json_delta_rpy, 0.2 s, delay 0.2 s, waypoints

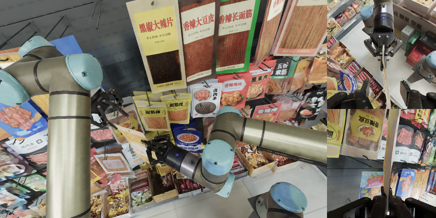R 262 165 1287, 72 69 4, -67 72 -16, 4. L 303 222 1392, -22 -40 -89, -67 72 -16, 54. Camera -123 92 1800, 71 -5 -70, -24 -96 -17

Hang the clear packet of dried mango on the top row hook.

{"right": {"position": {"x": -0.2, "y": 0.1, "z": 0.0}, "rotation": {"roll": 0.3, "pitch": -0.2, "yaw": 0.4}, "grip": 0.00}, "left": {"position": {"x": 16.9, "y": 14.5, "z": 56.9}, "rotation": {"roll": -0.3, "pitch": -15.1, "yaw": 4.1}}}
